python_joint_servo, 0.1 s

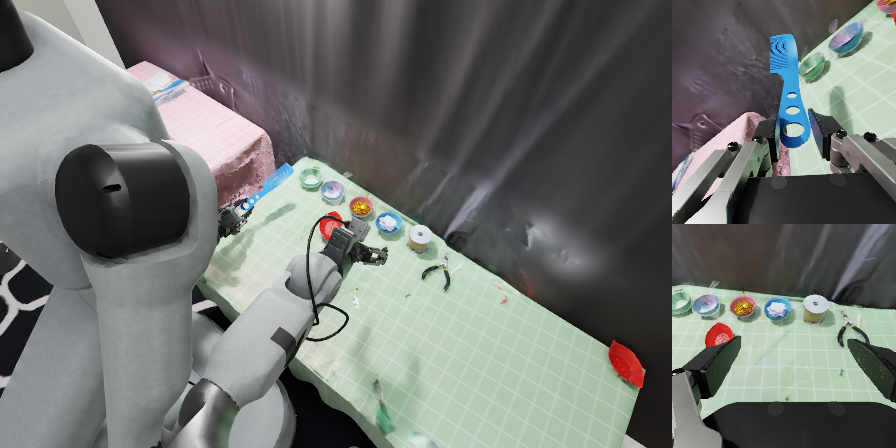R joints -93 74 28 114 15 -26 2, 417 -212 222, 80 10 -59, 11 -99 -2, 100. L joints 88 -84 -10 -75 29 -8 -40, 365 198 107, 94 21 -26, 1 -80 -60, 28. Camera -78 -510 1009, 48 39 -78, 63 -78 0
right.servo_j([-1.619, 1.286, 0.486, 1.984, 0.263, -0.446, 0.028])
right.gripper.move(0.100)
left.servo_j([1.531, -1.466, -0.183, -1.301, 0.506, -0.145, -0.702])
left.gripper.move(0.028)

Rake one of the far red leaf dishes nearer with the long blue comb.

left.servo_j([1.482, -1.517, -0.165, -1.189, 0.438, -0.308, -0.706])
left.gripper.move(0.000)
